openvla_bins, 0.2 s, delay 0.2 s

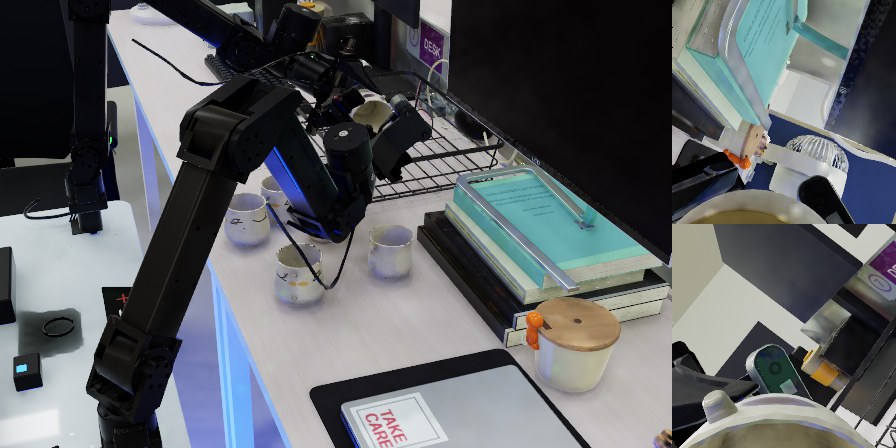R 52 -173 1268, 16 -70 70, 59 64 50, 87. L 47 -182 1297, 77 52 -36, 38 -83 -40, 62. Camera 674, 0 -87 -50

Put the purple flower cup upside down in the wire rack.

127 133 121 122 127 125 254 126 122 137 135 125 129 132
